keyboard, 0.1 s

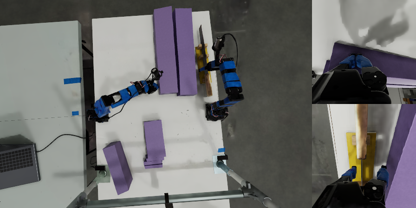R 291 654 243, -1 99 14, -99 0 -11, 45. L -5 678 161, 54 80 27, -46 1 89, 0. Camera 717, 0 100 7, 100 0 0

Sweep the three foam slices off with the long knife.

R> f6 s1 k1 L> a12 r11 s12
